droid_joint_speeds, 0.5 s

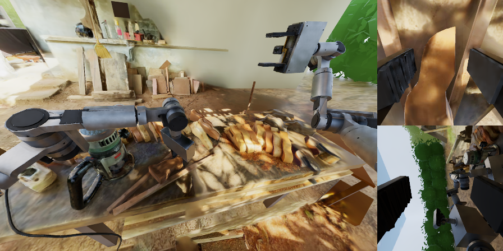R joints -2 30 109 -50 122 116 49, 658 -346 491, -5 100 -7, -8 -7 -99, 72. L joints -38 93 5 -53 -101 78 -29, 598 -64 50, 10 -13 -99, -79 -62 0, 62. Base. Head -10 37. Camera 253 -11 510, 78 -18 -60, -17 -98 7

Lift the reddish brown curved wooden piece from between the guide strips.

[0.00, 0.00, 0.00, 0.00, 0.00, 0.00, 0.00, 0.00, 0.08, 0.03, 0.04, 0.04, 0.03, -0.07, 0.00, 0.16, 0.000, 0.000, 0.000, 0.00, 0.00]
